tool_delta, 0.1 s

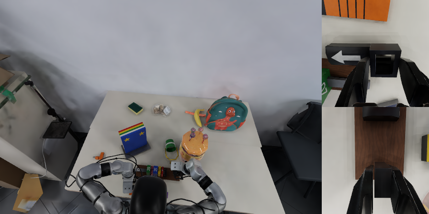R 124 999 323, -42 91 4, 10 0 100, 14. L -148 991 285, -2 100 0, -100 -2 -3, 34. Camera 1030, 2 77 64, 100 -3 0

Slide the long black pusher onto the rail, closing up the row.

R500500500500500500486 L482518471502500505466
